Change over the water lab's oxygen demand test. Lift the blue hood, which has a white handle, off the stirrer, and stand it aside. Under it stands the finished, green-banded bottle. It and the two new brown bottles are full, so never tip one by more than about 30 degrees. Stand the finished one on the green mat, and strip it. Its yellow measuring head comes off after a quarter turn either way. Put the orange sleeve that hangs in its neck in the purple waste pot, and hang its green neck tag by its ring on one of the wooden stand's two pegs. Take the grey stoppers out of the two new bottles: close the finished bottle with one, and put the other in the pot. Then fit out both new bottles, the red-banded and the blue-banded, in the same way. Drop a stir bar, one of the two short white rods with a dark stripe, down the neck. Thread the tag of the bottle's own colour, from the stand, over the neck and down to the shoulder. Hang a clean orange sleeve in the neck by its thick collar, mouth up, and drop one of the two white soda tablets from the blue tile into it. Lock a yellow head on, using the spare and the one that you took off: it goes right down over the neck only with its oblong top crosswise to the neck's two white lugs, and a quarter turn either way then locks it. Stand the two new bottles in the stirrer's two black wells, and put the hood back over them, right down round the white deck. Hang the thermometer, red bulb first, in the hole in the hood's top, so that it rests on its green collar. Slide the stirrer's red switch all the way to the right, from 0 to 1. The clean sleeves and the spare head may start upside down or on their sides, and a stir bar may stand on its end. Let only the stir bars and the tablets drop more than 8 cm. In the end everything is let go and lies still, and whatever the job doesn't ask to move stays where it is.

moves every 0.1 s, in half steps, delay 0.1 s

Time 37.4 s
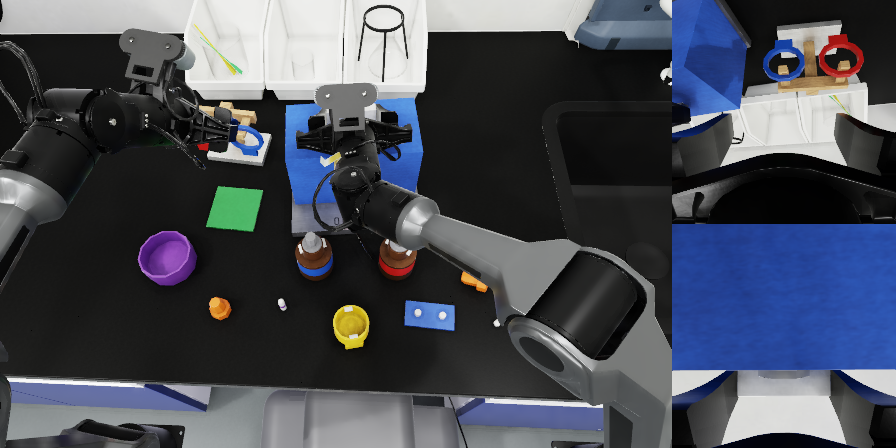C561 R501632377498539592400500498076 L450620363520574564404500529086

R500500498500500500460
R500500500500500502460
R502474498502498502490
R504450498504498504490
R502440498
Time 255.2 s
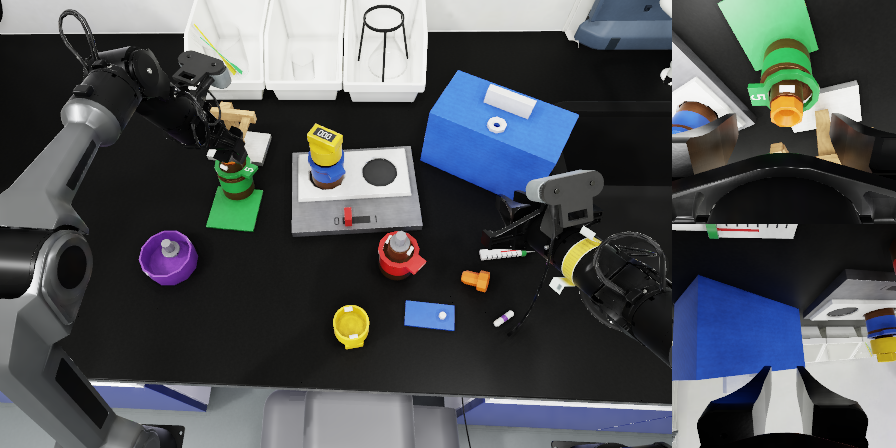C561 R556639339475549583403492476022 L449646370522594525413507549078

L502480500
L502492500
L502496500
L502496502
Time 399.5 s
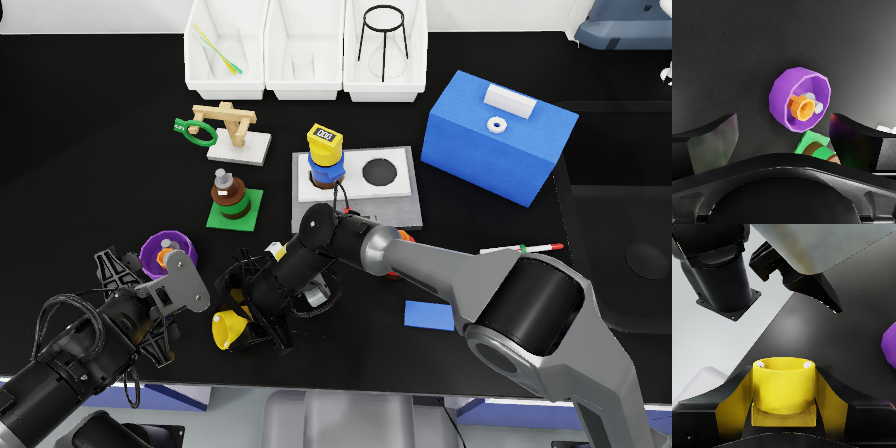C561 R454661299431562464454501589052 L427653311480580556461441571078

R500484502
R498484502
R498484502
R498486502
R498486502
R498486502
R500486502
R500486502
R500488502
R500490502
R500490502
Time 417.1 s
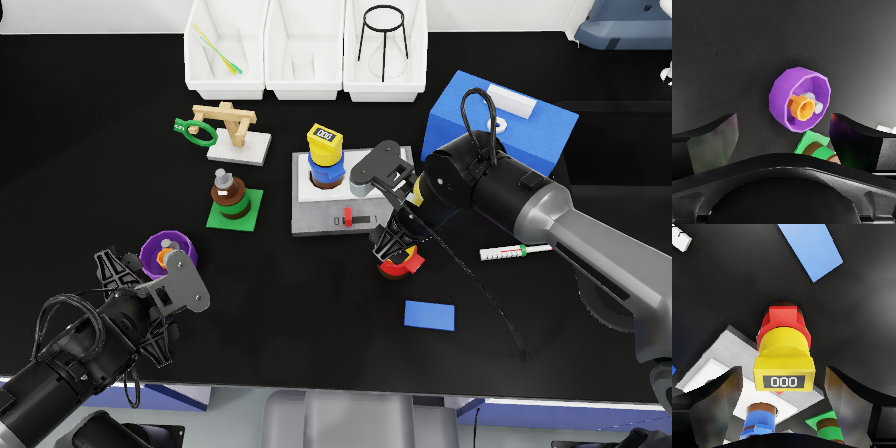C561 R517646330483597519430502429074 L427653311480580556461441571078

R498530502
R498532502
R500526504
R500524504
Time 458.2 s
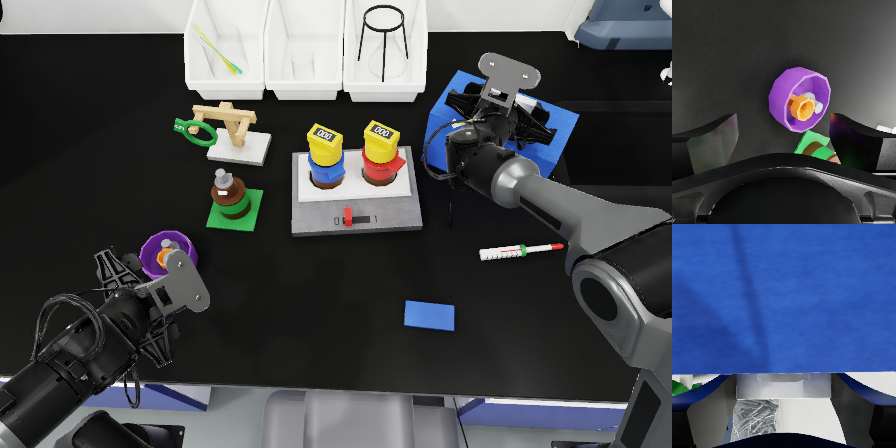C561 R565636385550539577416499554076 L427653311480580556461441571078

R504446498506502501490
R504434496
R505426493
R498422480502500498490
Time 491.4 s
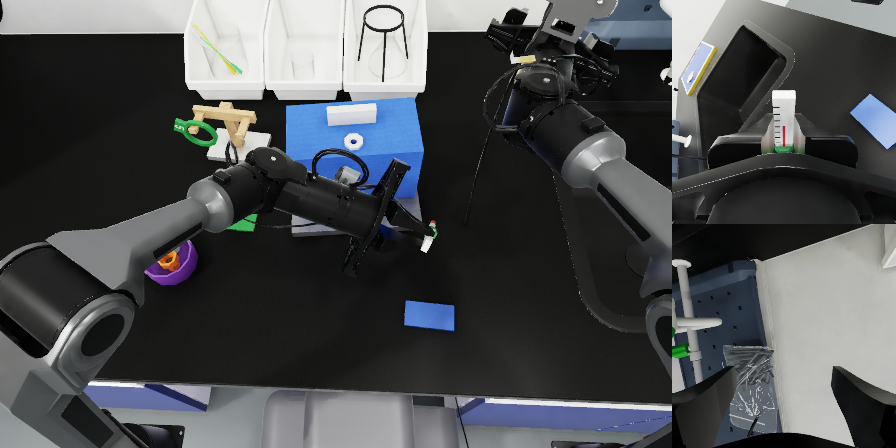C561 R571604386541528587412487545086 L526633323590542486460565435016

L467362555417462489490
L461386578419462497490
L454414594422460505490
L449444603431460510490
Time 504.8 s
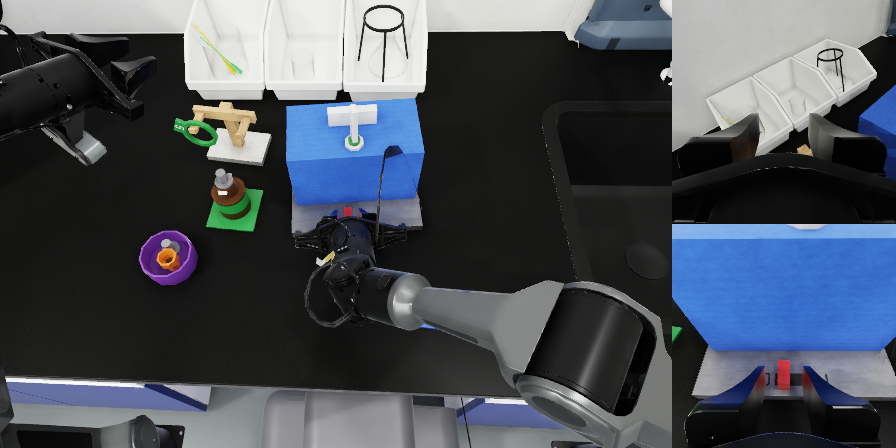C561 R499661346494560580600502505033 L432600375549533580580519443042

R505518512 L485502511500494502500
R501514510 L487502511500494504500
R497512512 L487502511500492504500
R497512512502500502500 L487502511500492502500
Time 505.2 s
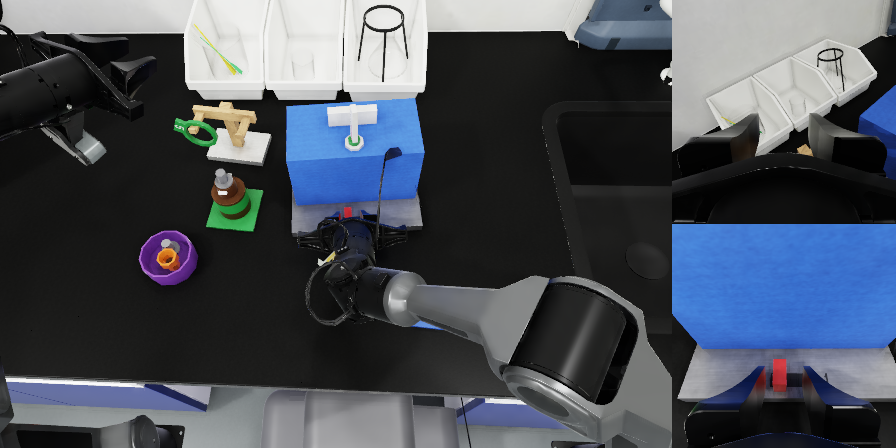C561 R499664347496560580600501504033 L432600375549533580580519443042

R499508510 L485502511500494502500
R501504506 L485502511500494504500
L487502511502494504500
R502498502 L487502511502494504500
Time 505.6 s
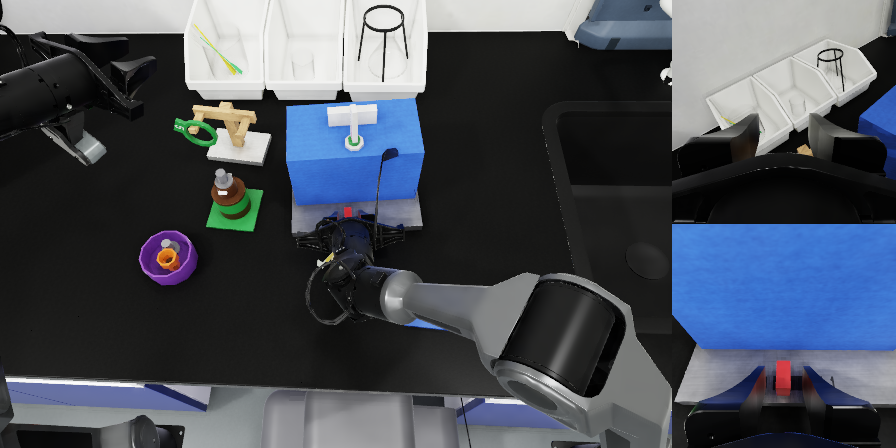C561 R498666348495560580600501506033 L432600375549533580580519443042

R504498502 L485502511500494504500
R504498502 L487502511500494504500
R504498502 L487502511500494502500
R504498502 L487502511500494502500
R504498502 L485502511500494502500
R504498502 L487502511500494504500
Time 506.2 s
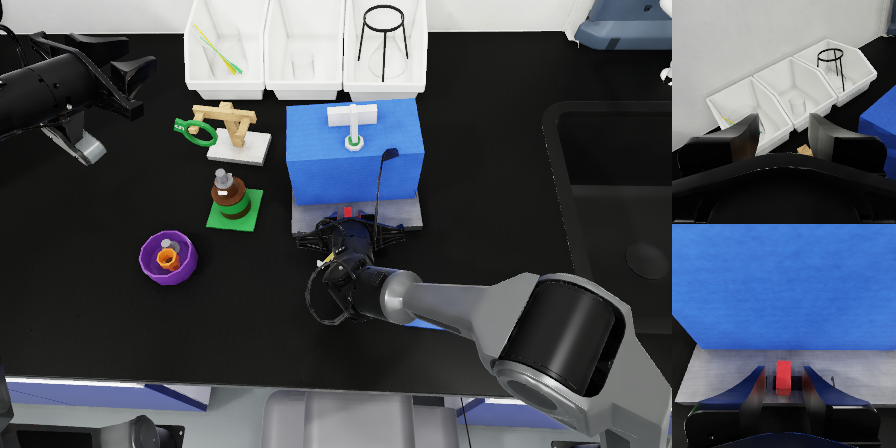C561 R498666348495560580600501506033 L432600375549533580580519443042

L487502511500494504500
L487502511500492502500
L485502511500492502500
L485502511500494504500
R502498500500502502468 L485502511500494504500
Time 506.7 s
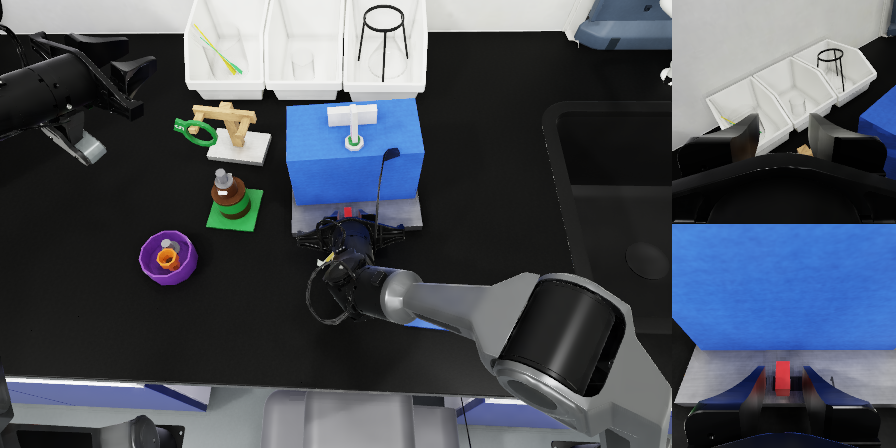C561 R499666348495560580600502505033 L432600375549533580580519443042

R502498500500502500468 L487502511500494504500
R502498500500500500482 L487502511502494504500
R502498500500500500489 L485502511502494504500
R502498500500500500489 L485502511500494504500
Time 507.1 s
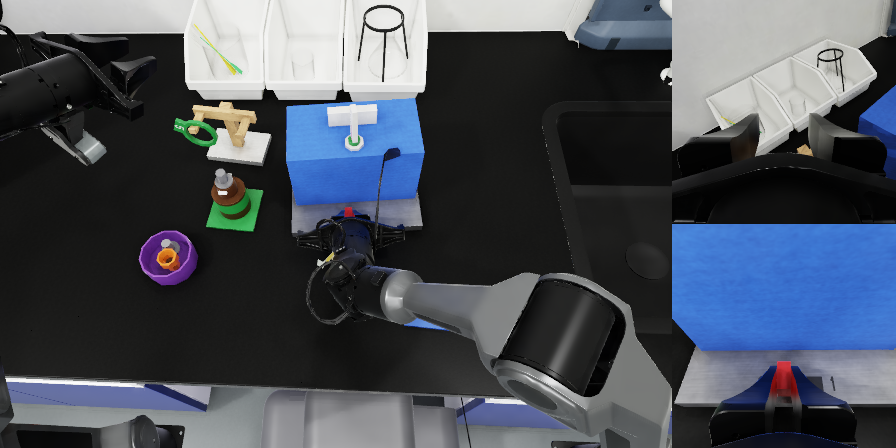C561 R499666348495560580600502505012 L432600375549533580580519443042

R502498500500500500489 L487502511500494502500
R514496499 L487502511500494502500
R524494498 L487502511500494502500
R524494498 L487502511500494502500
R524494498 L487502511500494502500
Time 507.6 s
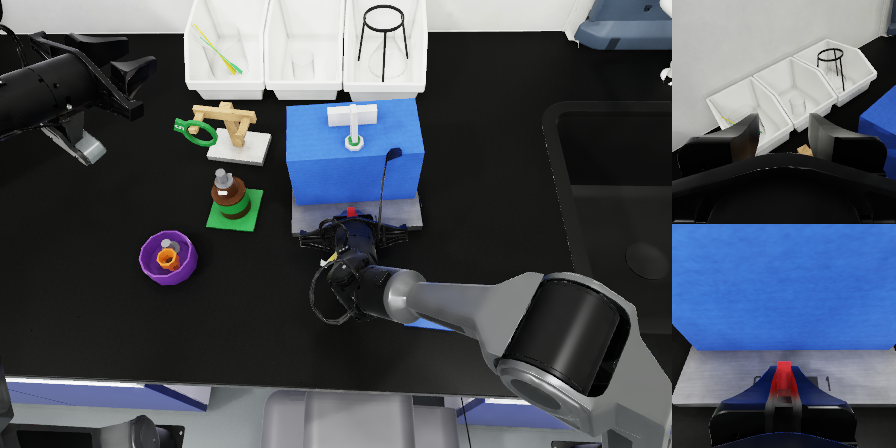C561 R500666348495560580600502505012 L432600375549533580580520443042

R522496498 L487502511500492502500
R522496498 L487502511500492502500
R518496498 L489502511500494504500
R518498498 L487502509500494504500
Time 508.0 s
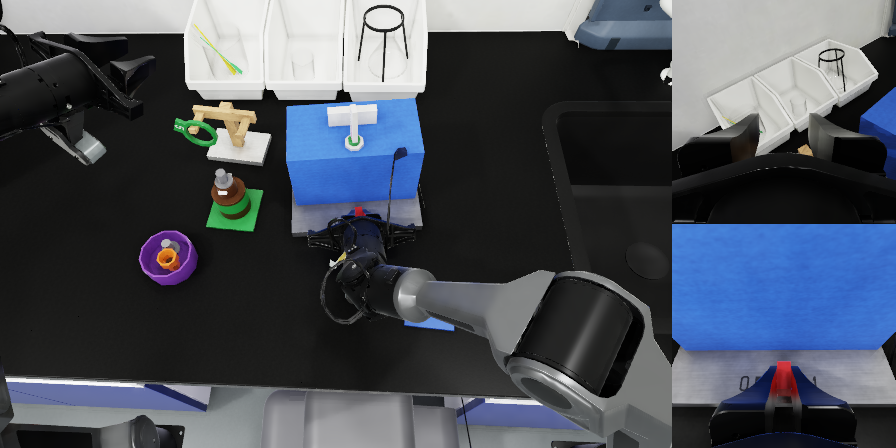C561 R503666348495560580600502505012 L432600375549533581580519443042

R518500500 L489502509500494504500
R520500502 L489502509
R514500503 L489502509
R510500501 L489502509
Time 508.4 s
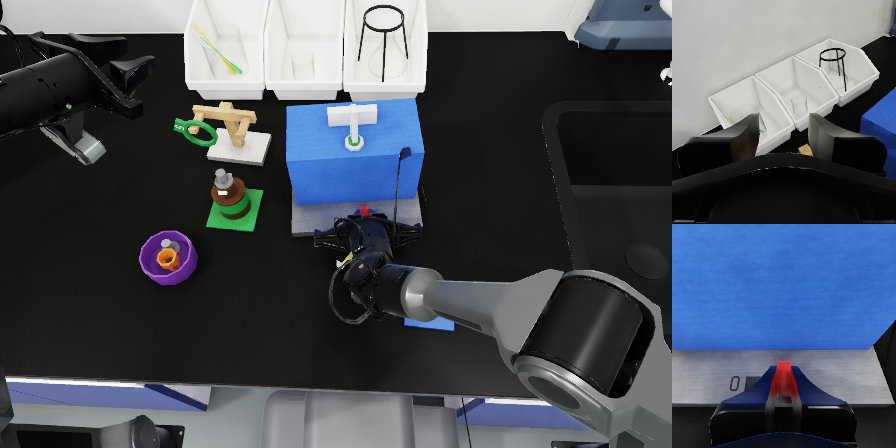C561 R505666348495560580600502505012 L431600376549533581580519444042

R508500501 L489502509
R508500501 L489502509
R508500501 L491500507
R508500501 L494502505
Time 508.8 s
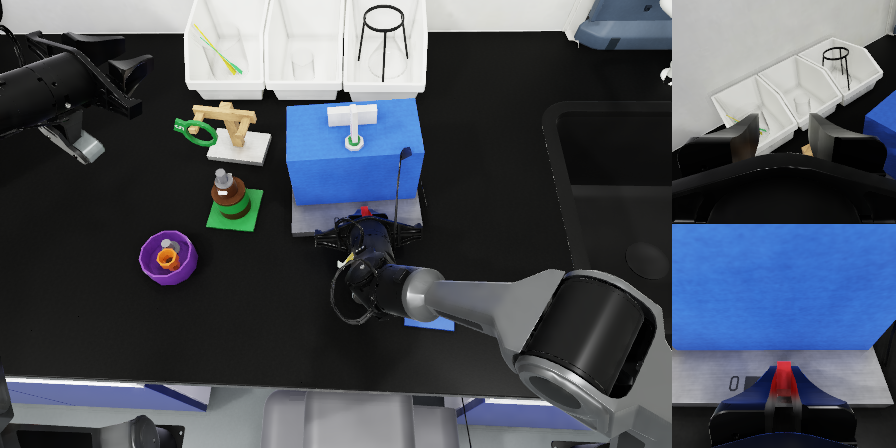C561 R505666348495560580600502505012 L431600376547533582581520445042

R508500501 L498502504
R508500501 L498504502
R508500501 L498504502
R506500501 L500504502
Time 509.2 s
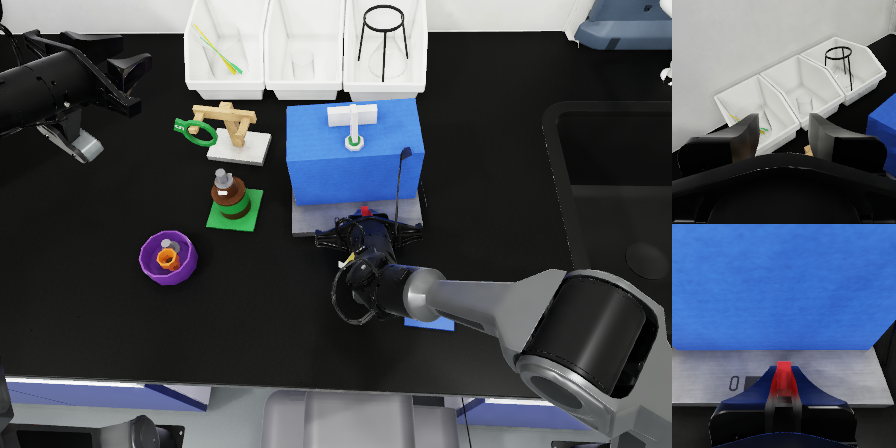C561 R505666348494560580600502506012 L430600376546533582581521446042

R506500501
R506500501
R506500501
R506500501
R504500502
R504500502
R504500502
R504500502
R504500502
R504500502
R504500502
R504500502500502498539
R504500502500502498539
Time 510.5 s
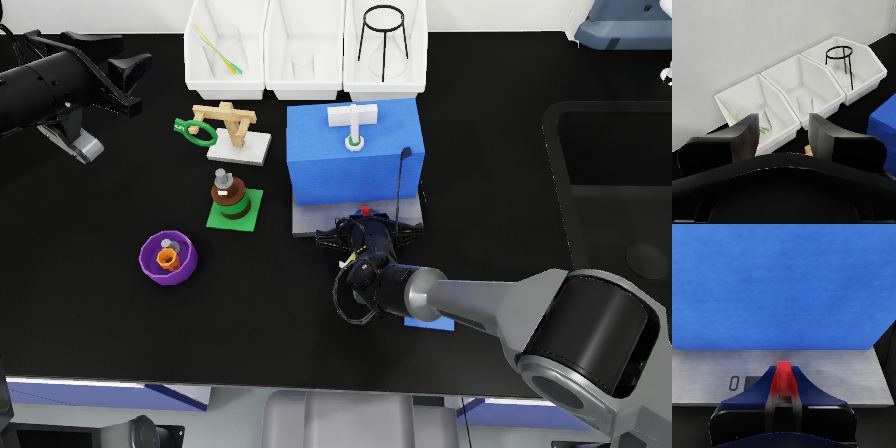C561 R506666349494560580600503506016 L430600377546534582581521446042

R500500500502500498530
R489498493502496498510
R485500491502494498500
R483500491502494498500
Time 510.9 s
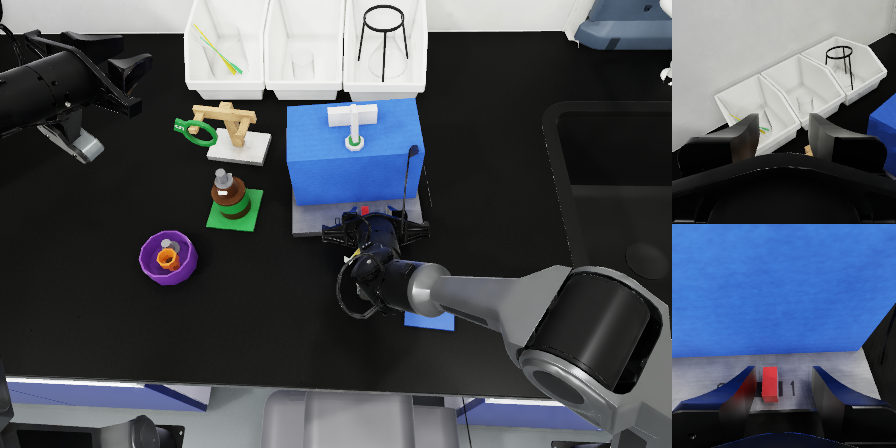C561 R508666350497560580600503502050 L430600377546534582581521446042

R483498491502494498500
R484486483502494498500
R484474475502494496500
R485454465500494498500
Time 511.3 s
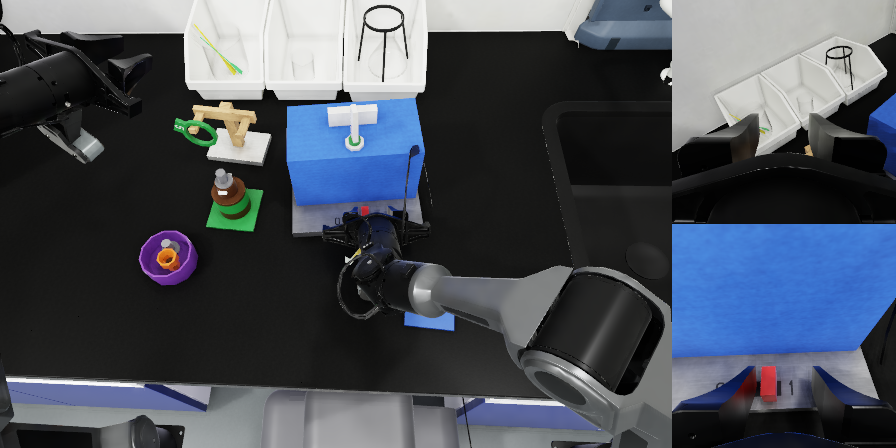C561 R509665349497560580600503502050 L430600377546534582581521446042

R484444459500494498500
R510428459497498508500
R535416463495504516500
R575428481494514519500
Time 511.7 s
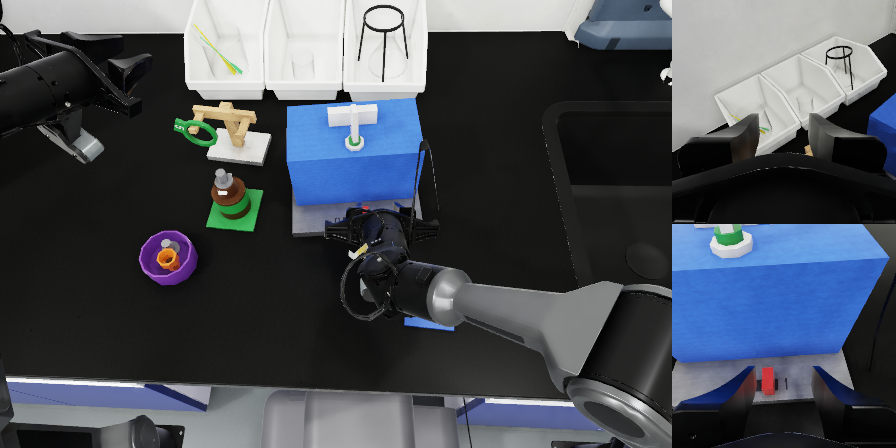C561 R512654345497560580600506499050 L430600377546534582581521446042

R600446499491518517500
R618478518491522509500
R621498531492524503500
R617514552493524495500
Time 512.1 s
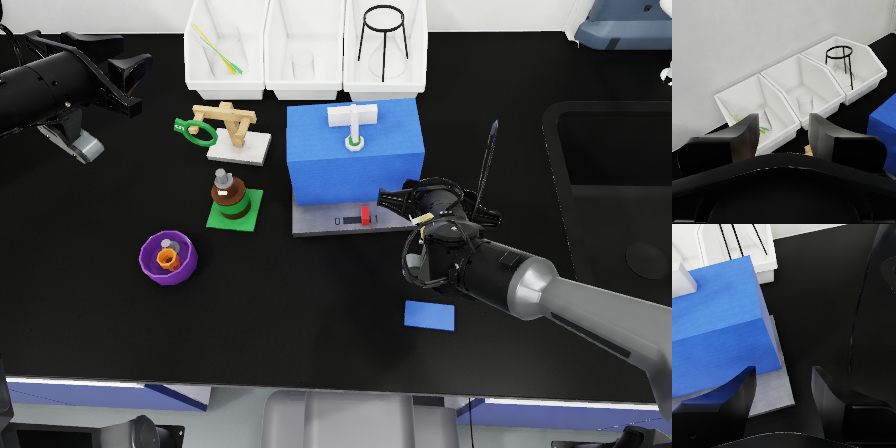C561 R533644347507562578597515480050 L430600377546534582581521446042

R615520568495524488500
R605524579497524486500
R598526586499522486500
R580524581499516488500
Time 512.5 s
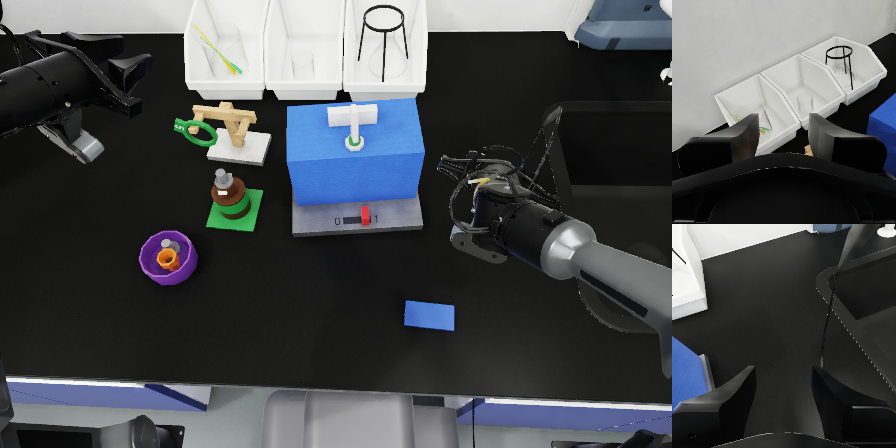C561 R558645356527563573590510459050 L430600377546534582581521446042

R565520575501512490500
R544518564501506492500
R533516557501504492500
R522512544501500494500
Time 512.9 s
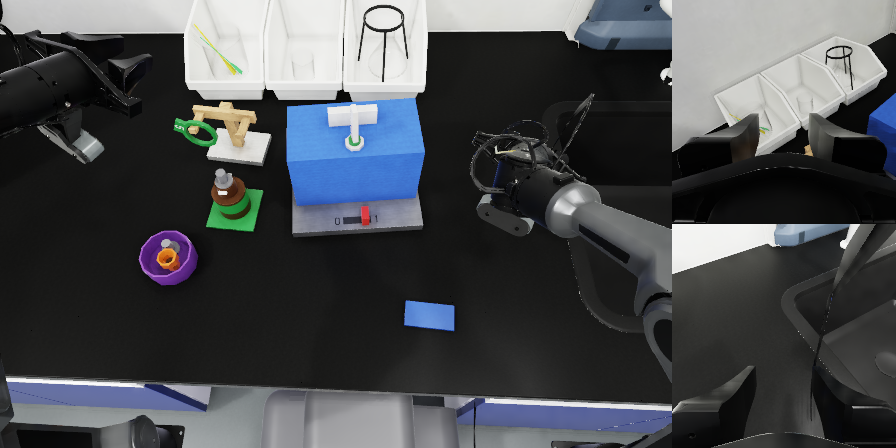C561 R573648366539561568584506446050 L430600377546534582581521446042

R515508537504498496500
R498504526504494498500
R484502522502492498500
R472502521502490498500
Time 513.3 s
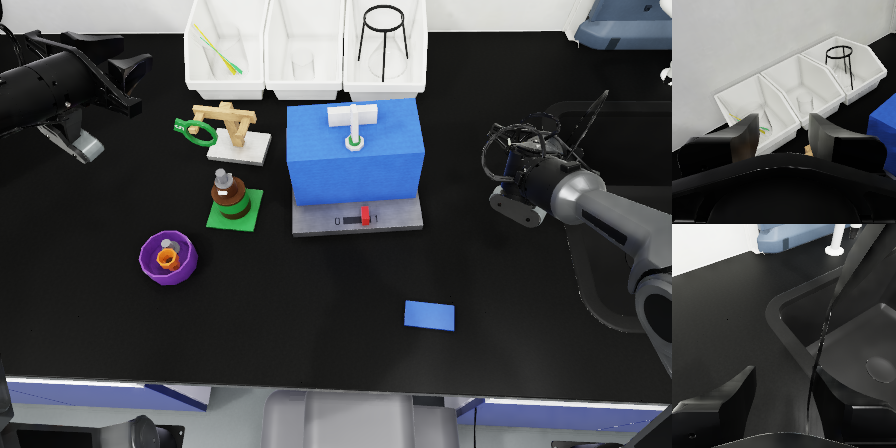C561 R580649369544560567581504442050 L430600377546534582581521446042

R470502519500488498500
R469504517500488500500
R469504517500488500500
R469504517500488500500
R469504517500488500500
R469504517500488500500
R469504517500488500500
R469504515500488498500
